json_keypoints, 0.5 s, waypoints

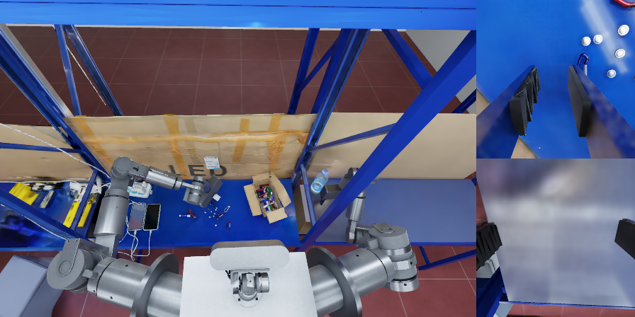R 408 -523 75, -2 1 -100, 2 -100 -1, 96. L 464 125 60, 15 -17 -97, -78 58 -22, 24. Camera -128 36 1299, 57 -4 -82, -4 -100 1
{"right": {"points": [410.3, -524.8, 194.7, 406.7, -465.3, 75.5, 409.4, -581.3, 74.0]}, "left": {"points": [445.1, 145.5, 176.6, 446.5, 137.8, 54.9, 480.6, 112.5, 64.7]}}

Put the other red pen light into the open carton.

{"left": {"points": [415.5, 271.5, 166.1, 401.3, 288.5, 46.1, 428.6, 254.0, 46.1]}}
